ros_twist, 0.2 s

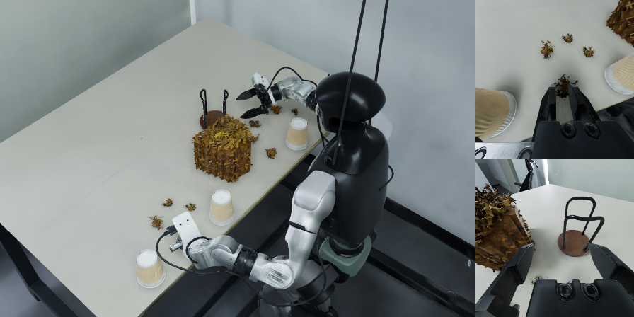R 436 -132 99, 62 70 -37, 74 -67 -3, 82. L 265 310 40, 73 -26 -63, -30 -95 4, 17. Camera -321 786 1145, 44 -52 -73, -76 -65 0

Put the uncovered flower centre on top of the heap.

right_twist: {linear: {x: 0.000, y: 0.000, z: 0.000}, angular: {x: 0.00, y: 0.00, z: 0.00}}
right_gripper: {position: 0.082}
left_twist: {linear: {x: 0.000, y: -0.001, z: -0.004}, angular: {x: -0.02, y: 0.01, z: 0.01}}
left_gripper: {position: 0.014}
